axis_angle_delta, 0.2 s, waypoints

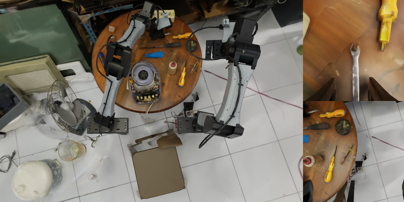R 279 -270 303, 47 2 -88, 2 -100 -1, 98. L 503 -56 18, 16 -57 -81, -96 -29 1, 37. Camera -89 2 1104, 19 0 -98, -1 -100 0

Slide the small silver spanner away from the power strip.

left position: -0.3 -0.3 -0.5; rotation: 0.31 0.61 -0.73 0.8; gripper: 3.7
